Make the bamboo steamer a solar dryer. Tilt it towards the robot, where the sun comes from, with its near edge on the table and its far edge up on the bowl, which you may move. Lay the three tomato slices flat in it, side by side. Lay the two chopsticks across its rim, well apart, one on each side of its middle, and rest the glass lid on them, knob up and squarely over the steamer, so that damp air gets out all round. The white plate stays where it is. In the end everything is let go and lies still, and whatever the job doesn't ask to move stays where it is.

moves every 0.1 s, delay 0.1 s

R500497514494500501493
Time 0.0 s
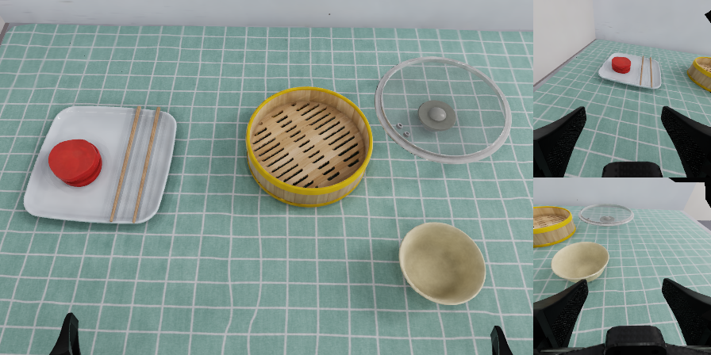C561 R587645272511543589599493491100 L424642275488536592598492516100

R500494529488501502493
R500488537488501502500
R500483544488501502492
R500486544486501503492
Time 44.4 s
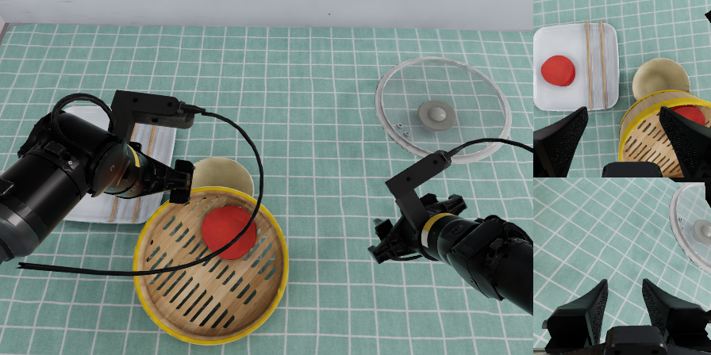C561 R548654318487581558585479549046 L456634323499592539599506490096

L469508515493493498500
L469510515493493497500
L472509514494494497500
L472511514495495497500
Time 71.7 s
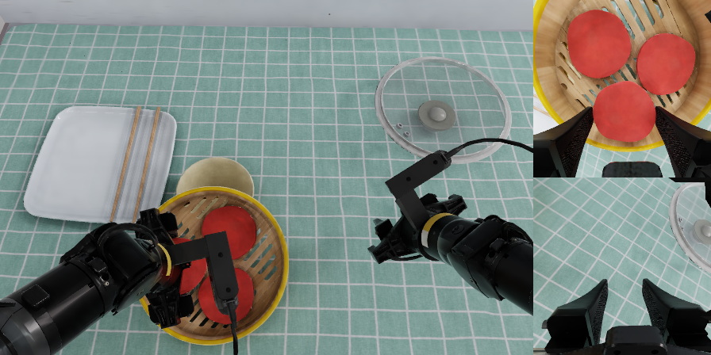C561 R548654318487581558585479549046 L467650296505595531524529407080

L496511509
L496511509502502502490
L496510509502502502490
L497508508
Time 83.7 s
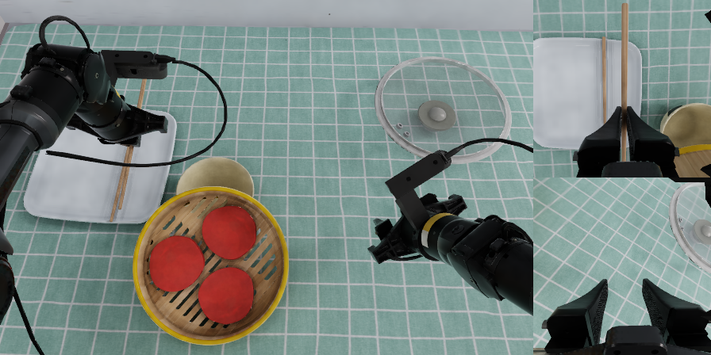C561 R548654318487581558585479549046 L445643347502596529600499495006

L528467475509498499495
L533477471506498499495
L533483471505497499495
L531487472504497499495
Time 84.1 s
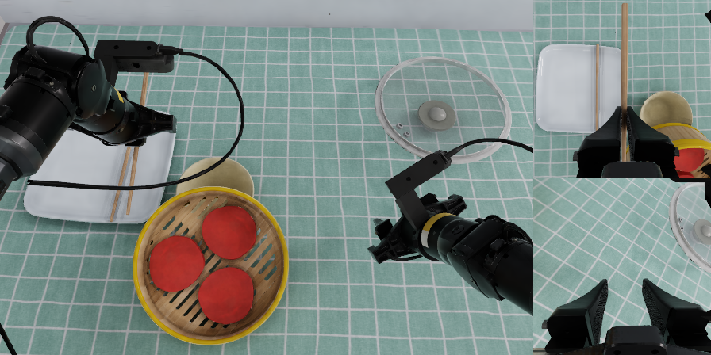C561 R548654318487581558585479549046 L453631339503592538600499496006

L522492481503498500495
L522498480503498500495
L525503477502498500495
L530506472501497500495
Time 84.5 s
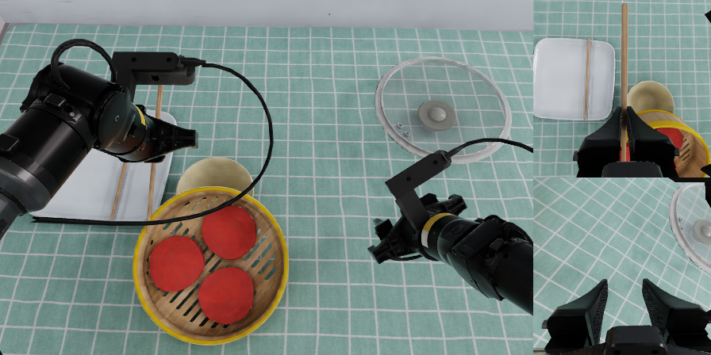C561 R548654318487581558585479549046 L461627330502591541600499498006

L524504480
L523507480
L524512477501498500495
L523513478
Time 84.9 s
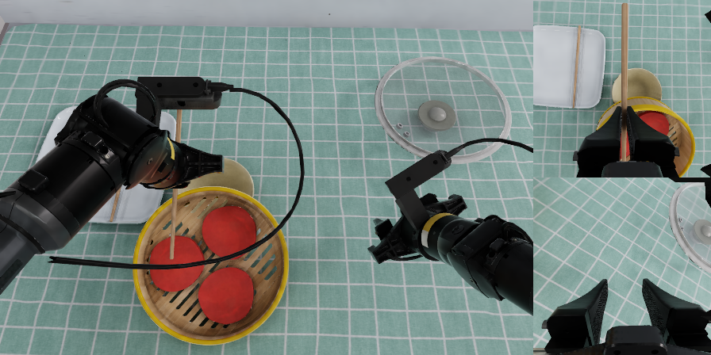C561 R548654318487581558585479549046 L469629322500591541600500500006

L526515478502498500495
L527515477502498500495
L530517474502497500495
L523513480502498499495
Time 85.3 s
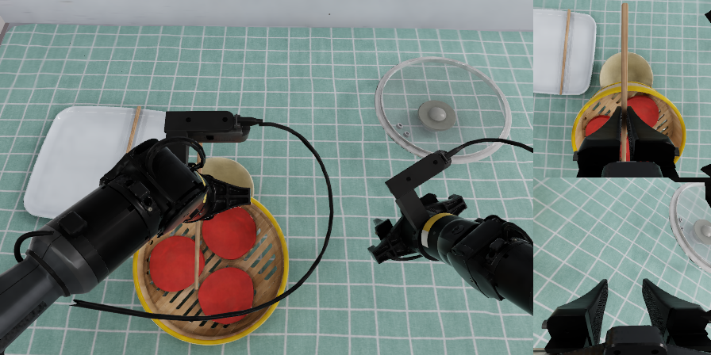C561 R548654318487581558585479549046 L477633313498591541600501502006

L523514480502498499495
L525515478503498499495
L528517476503498500495
L523515480
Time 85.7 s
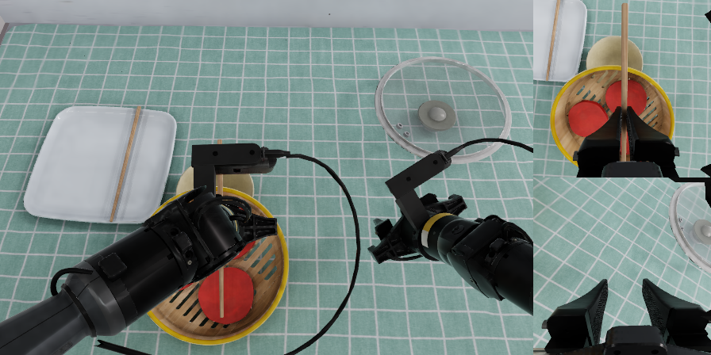C561 R548654318487581558585479549046 L485636305497590543600501504006

L519516485
L516519488
L515520489500499500495
L513519491
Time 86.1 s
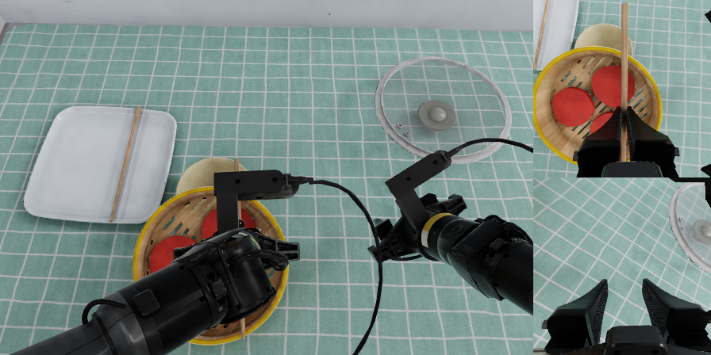C561 R548654318487581558585479549046 L490639299497589545600500506006

L509515494
L505514498
L503515500
L502517501
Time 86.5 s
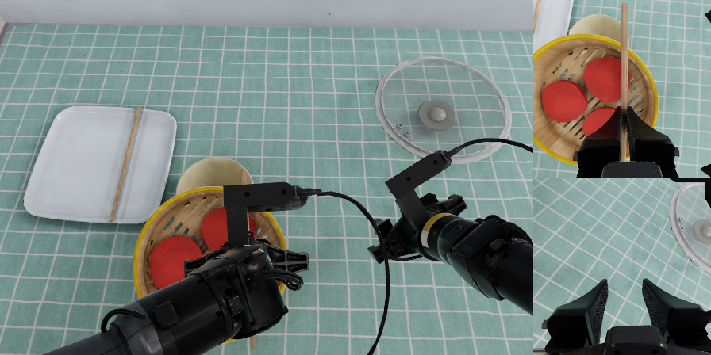C561 R548654318487581558585479549046 L493642298497589545600500507005

L502517502
L502517502
L502516502
L501513502
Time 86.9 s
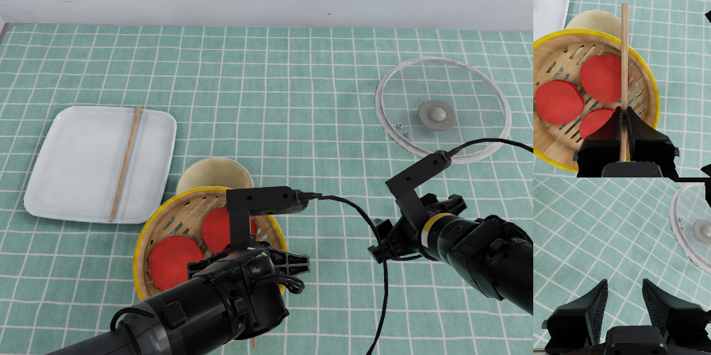C561 R548654318487580558585479549046 L493645298497589545600500507005

L501511501
L500509501
L500508500
L500508500
L500508500
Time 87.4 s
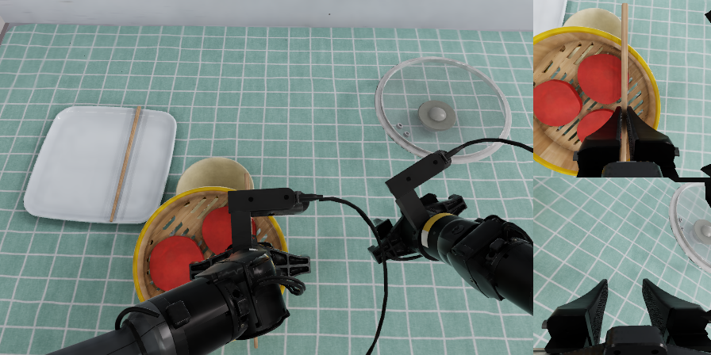C561 R548654318487580558585479549046 L494646298497589545600500506005

L500507500
L500504500
hold
hold
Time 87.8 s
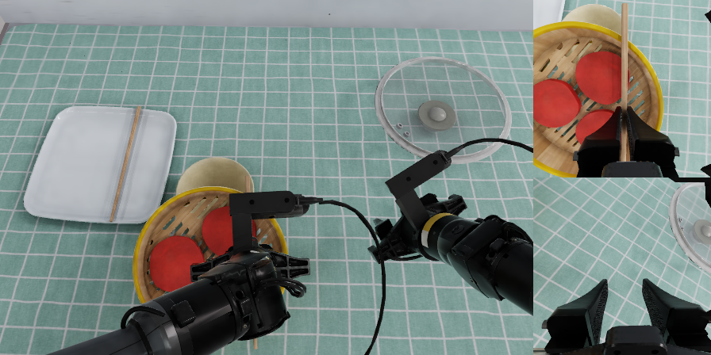C561 R548654318487580558585479549046 L493648298497589545600500506005

hold
L500500500501500500519
L500500500501500500519
L500500500500500500514
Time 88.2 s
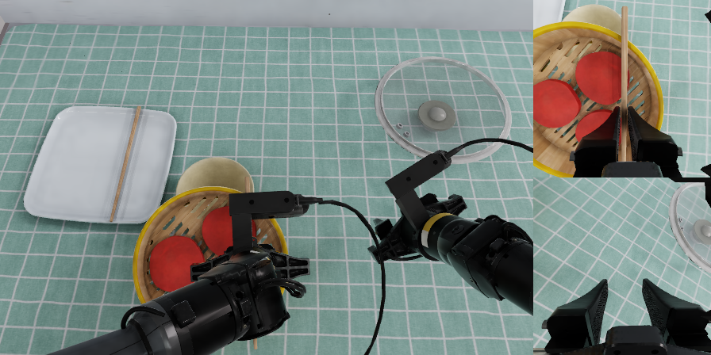C561 R548654318487580558585479549046 L493648298497589545600500506015

hold
hold
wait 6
L499488498
L497477496
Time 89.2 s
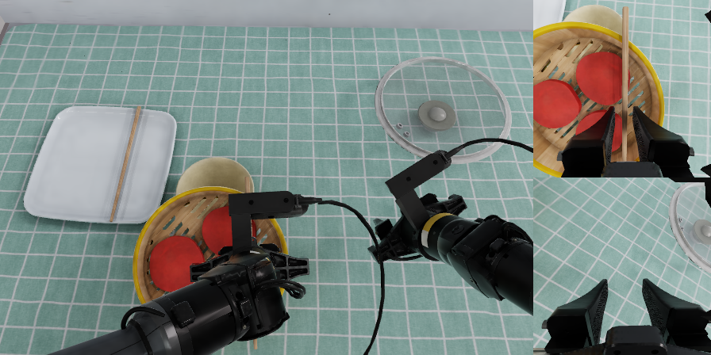C561 R548654318487580558585479549046 L493648298497589545600500506023

L487472504499501500500
L476472511497501501500
L468478520496501501500
L464482525496501501500
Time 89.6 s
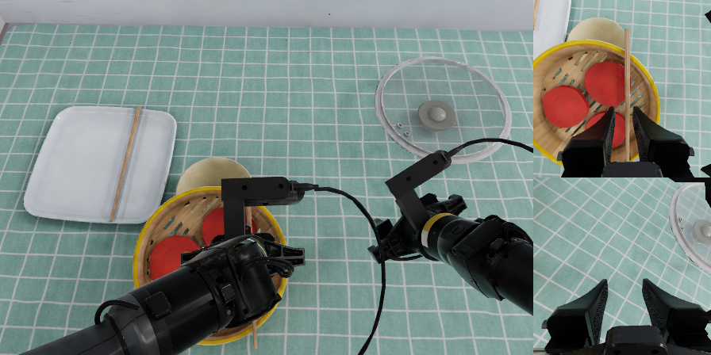C561 R548654318487580558585479549046 L491641300498590544600500504023

L464484526496501500500
L464485526496502500506
L464487526496502500506
L464488526497502500500
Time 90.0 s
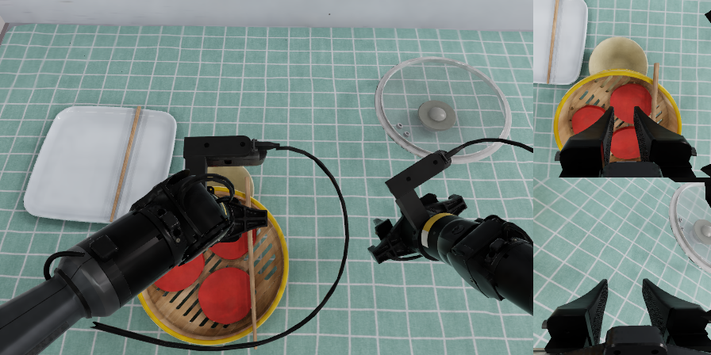C561 R548654318487580558585479549046 L479637310498592539600501503027

L464491526497502500500
L465494527497502500500
L469498523497502500500
L469502523497502500500
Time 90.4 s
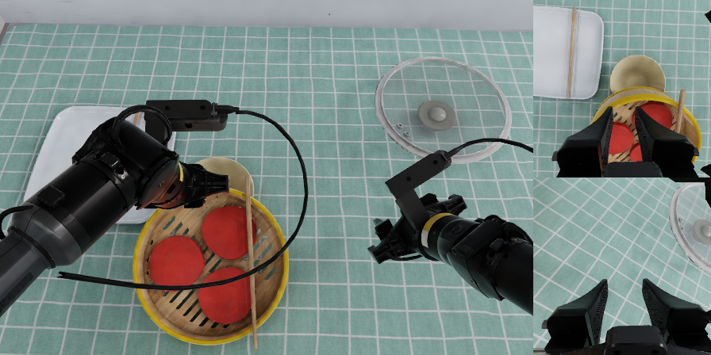C561 R548654318487580558585479549046 L468634319499593537600500501028

L468505524497502500500
L471506523497502500500
L471510523496502500500
L471514524495501500500
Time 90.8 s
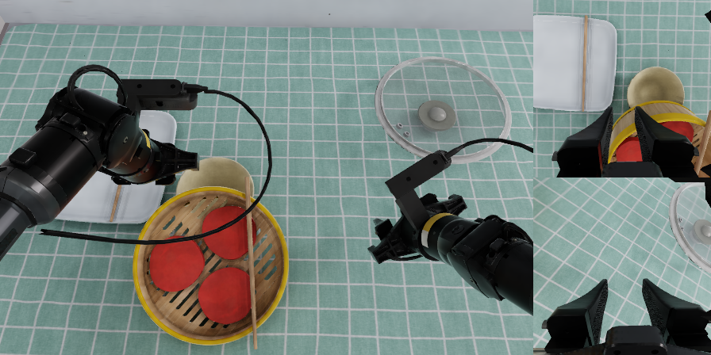C561 R548654318487580558585479549046 L458636328500594534600500499028

L469517525495501500500
L470521523494501500500
L471524522493502500500
L474524520493502500500
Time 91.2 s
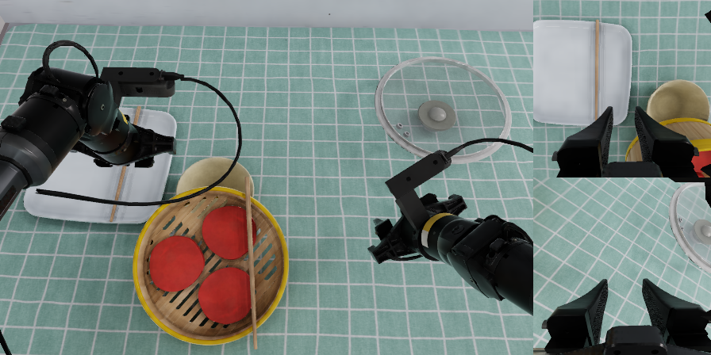C561 R548654318487580558585479549046 L449642336501596529600500497028

L481517513495501500500
L484514510496501500500
L486512509496500500500
L487511509496500500500
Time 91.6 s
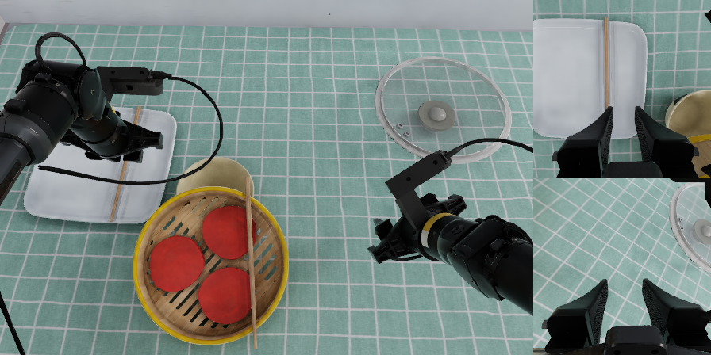C561 R548654318487580558585479549046 L443648341501597524600501496028

L488510507496500500500
L490508505
L491506504
L493505504498500500500
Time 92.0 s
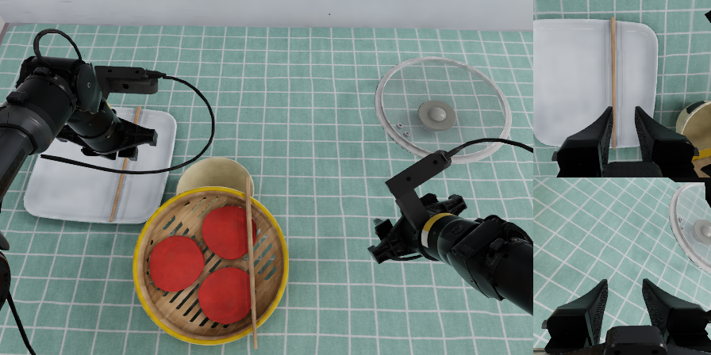C561 R548654318487580558585479549046 L440652345500598520600501495028

L493505504
L493505503
L493505502498500500500
L495502501
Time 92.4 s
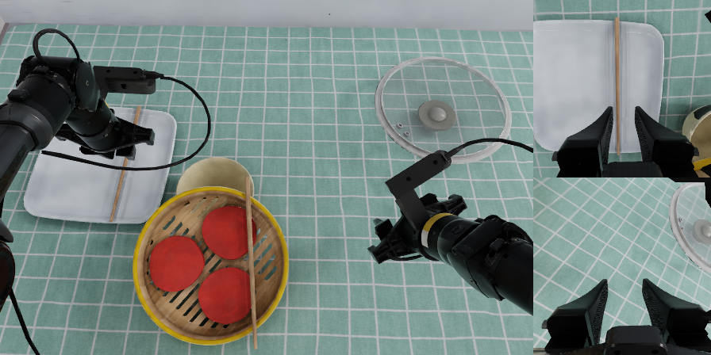C561 R548654318487580558585479549046 L438654346500598519600501494028

L497500500
L498499499
L498499499
L498500499
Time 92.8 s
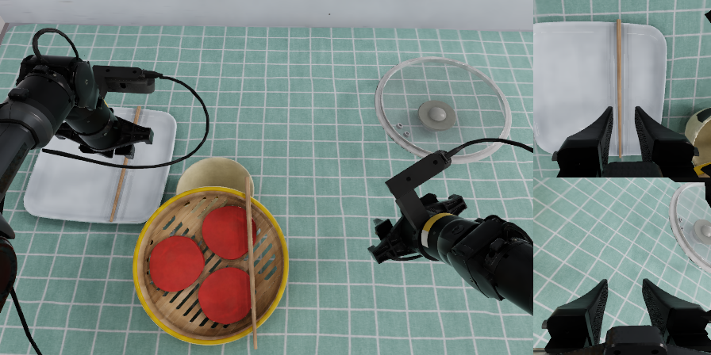C561 R548654318487580558585479549046 L437654347500598519600501494028

L498500499
hold
hold
hold
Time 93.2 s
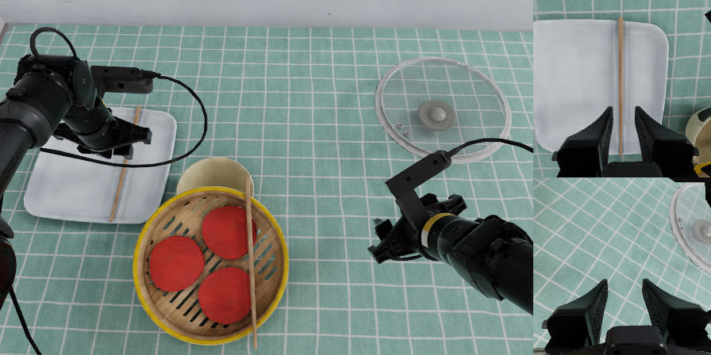C561 R548654318487580558585479549046 L437654347500598518600501495028

hold
hold
L499505506501500500500
L497510512502499499500
L497516512
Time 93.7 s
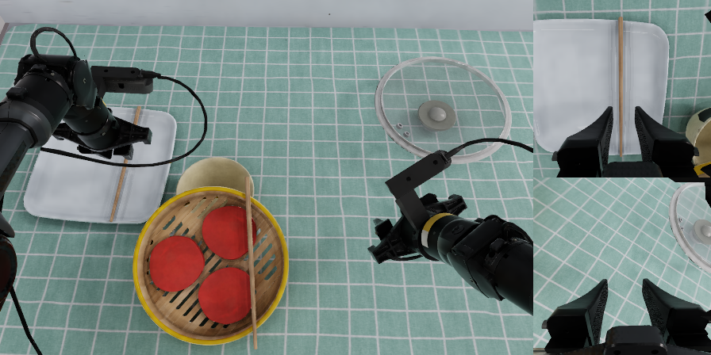C561 R548654318487580558585479549046 L437655347500598518600501495028

L498518510
L499516508
L500514505501500500500
L500514503
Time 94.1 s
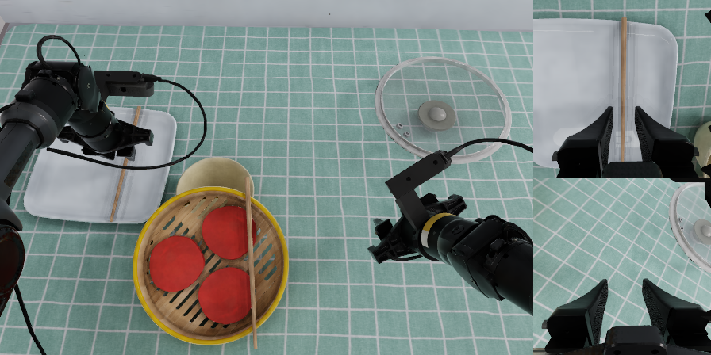C561 R548654318487580558585479549046 L436660349501598518600500495028

L500513502
L500511502
L500511502500500500500
L500512501
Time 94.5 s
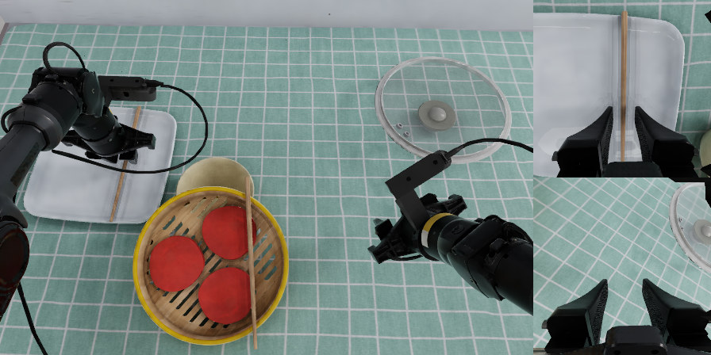C561 R548654318487580558585479549046 L436664350501598518600500495028

L500509501
L500505502
L500503502
L500502501
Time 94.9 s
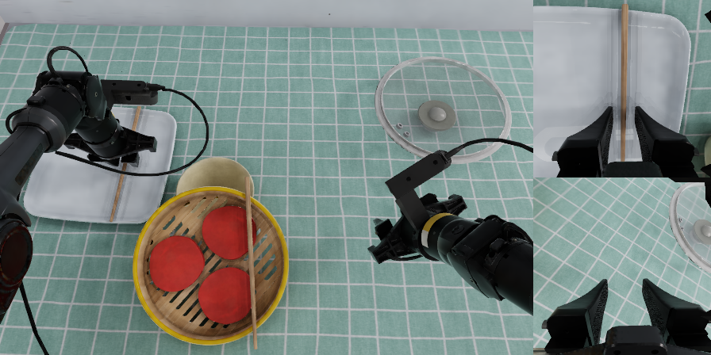C561 R548654318487580558585479549046 L436666349501599516600500495028

L500502501
L500502501
hold
hold
hold
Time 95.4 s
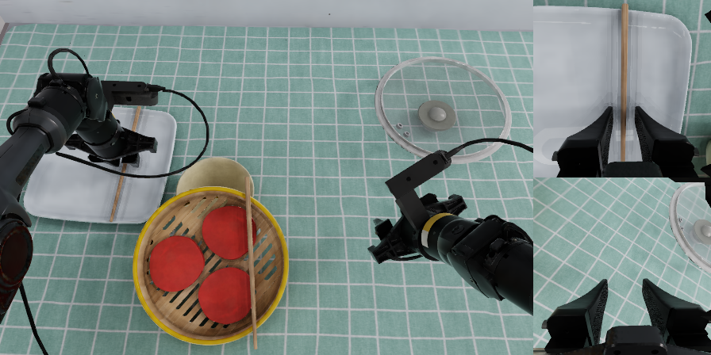C561 R548654318487580558585479549046 L436666350501599517600500495028

hold
hold
L500499500500500500472
L500499500500500500472
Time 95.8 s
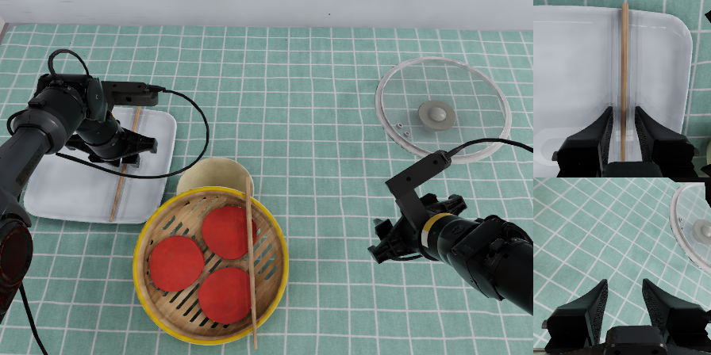C561 R548654318487580558585479549046 L436666350501598517600500495022

L500499500500500500485
L500499500500500500495
L500500500500500500495
L500499500500500500495
L500482497
L500465494
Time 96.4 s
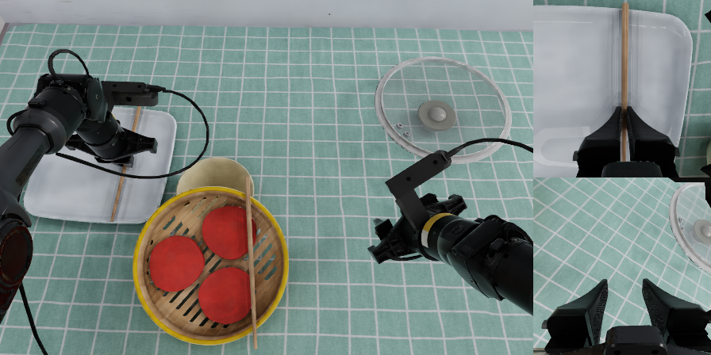C561 R548654318487580558585479549046 L436666350501598517600500495006

L500467494
L500477496
L500490497
L500496499
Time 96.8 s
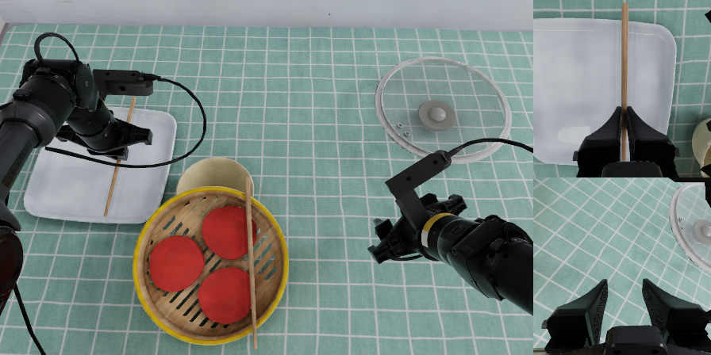C561 R548654318487580558585479549046 L436659349501598518600500495006

L500497499
L500497499
L500497500
L500497500
hold
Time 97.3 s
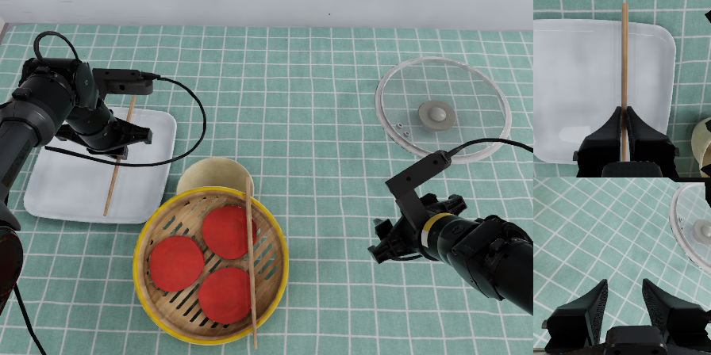C561 R548654318487580558585479549046 L436658349501598518600500495006

hold
hold
hold
L509486485503500501495
L517472469505499501495
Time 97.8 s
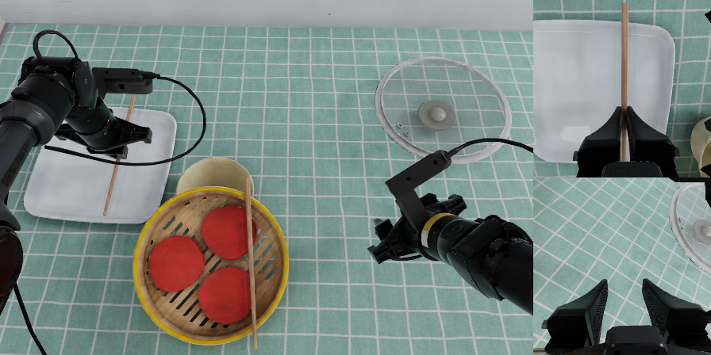C561 R548654318487580558585479549046 L436657348501598518600500495006

L523463457506498501495
L527461457508498501495
L525469461508498501495
L521476465507497501495
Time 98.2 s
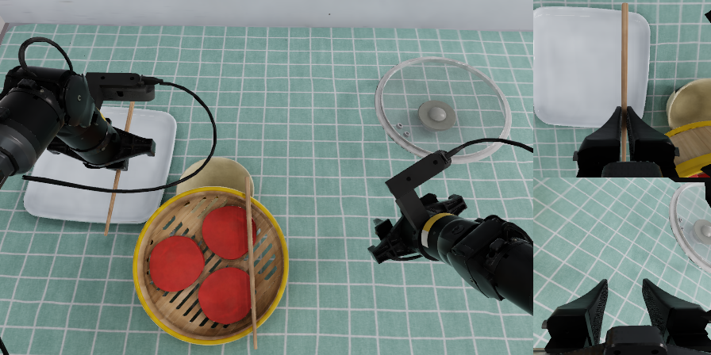C561 R548654318487580558585479549046 L443644334501597523600500497006

L519481468507497501495
L519485468507498501495
L519487467507498501495
L515491475506499501495
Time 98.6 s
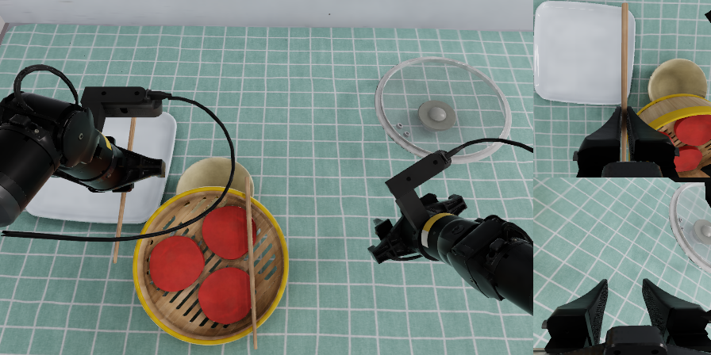C561 R548654318487580558585479549046 L449636322500595530600500500006

L516497474506498501495
L518503471506498501495
L521506467507498501495
L520512467507498501495
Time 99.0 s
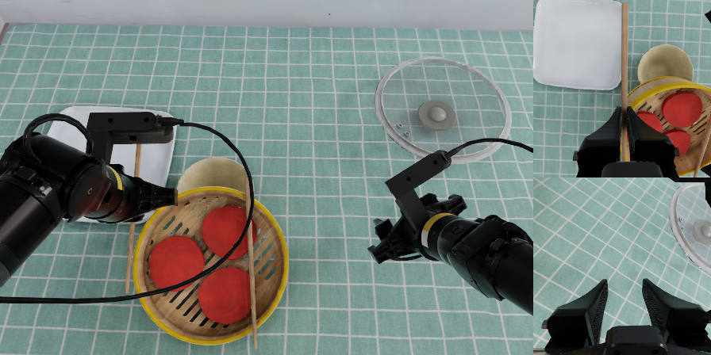C561 R548654318487580558585479549046 L455634311499594535600500502006

L519516469507498501495
L517519473507498501495
L513515482505499500495
L511514488505499500495
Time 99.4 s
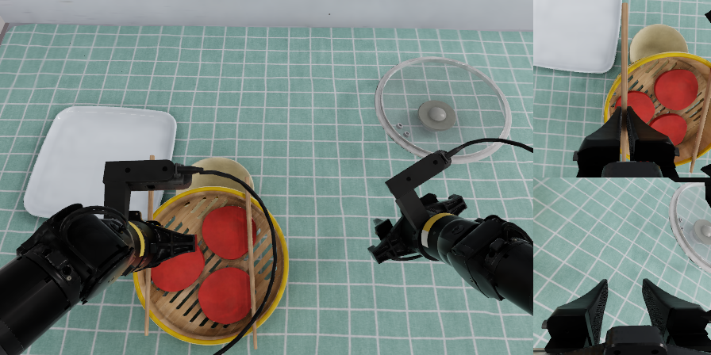C561 R548654318487580558585479549046 L460638300497591540600501505006

L510514491504500500495
L509515491504500500495
L507514493503501500495
L505513498503501500495
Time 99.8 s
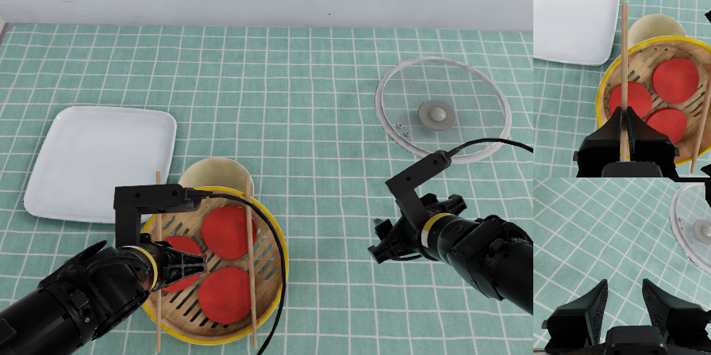C561 R548654318487580558585479549046 L463642296496590543600501506006

L504512501
L503512503
L502513503
L502514503
